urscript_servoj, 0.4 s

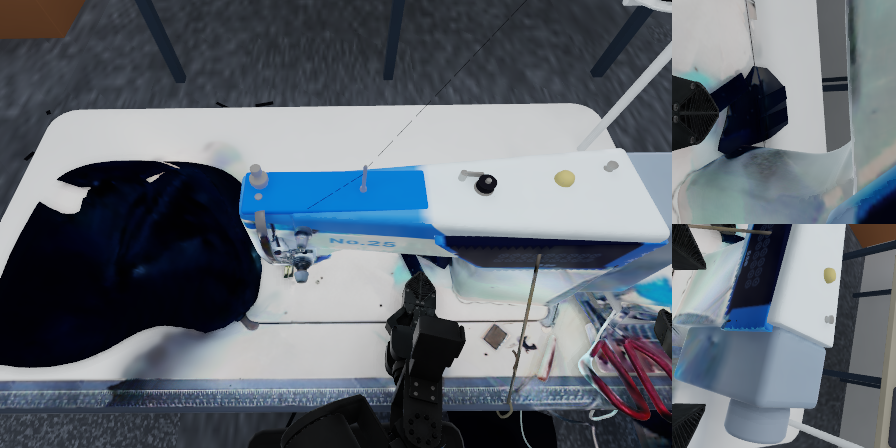R joints 62 -9 -47 -160 -29 41 28, 269 -337 203, 79 20 -58, 27 -96 3, 108. L joints 4 14 -62 -98 15 8 49, 343 -91 22, 90 -22 -38, -24 -97 0, 0. Camera 157 39 571, 47 1 -88, -1 -100 -1
servoj([1.0894, -0.1518, -0.8139, -2.7947, -0.5030, 0.7210, 0.4970]) # right
rq_move(0) # right
servoj([0.0684, 0.2367, -1.0848, -1.7128, 0.2677, 0.1354, 0.8483]) # left
rq_move(255) # left

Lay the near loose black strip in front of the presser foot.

servoj([0.0263, 0.2443, -1.1230, -1.7204, 0.3085, 0.1458, 0.8822]) # left
rq_move(161) # left
